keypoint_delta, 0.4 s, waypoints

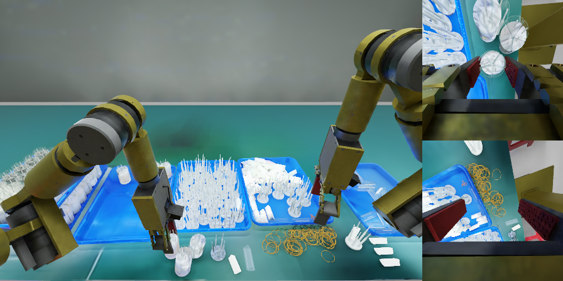R 256 392 329, 0 100 0, -33 0 -94, 83. L -103 480 302, 11 99 0, -6 0 -100, 39. Base. Camera 543, 0 52 85, 100 0 0

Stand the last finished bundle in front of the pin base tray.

R500500500500499500499499500 L499505500498499483501500516 B500500500
